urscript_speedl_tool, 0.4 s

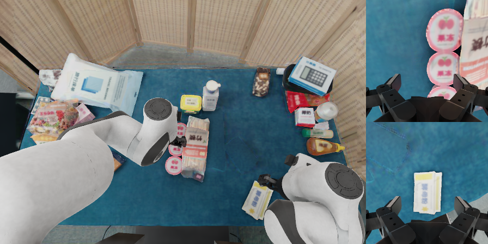R 310 742 38, 0 100 0, 88 0 -47, 85. L -62 797 214, 0 100 -1, 99 0 -16, 84. Camera 879, 0 93 36, 100 0 0

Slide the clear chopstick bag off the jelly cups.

speedl(in_tool([0.000, 0.000, 0.000, 0.00, 0.00, 0.00]), a=5) # right
rq_move(1) # right
speedl(in_tool([0.006, -0.003, 0.046, 0.01, 0.00, -0.02]), a=5) # left
rq_move(0) # left
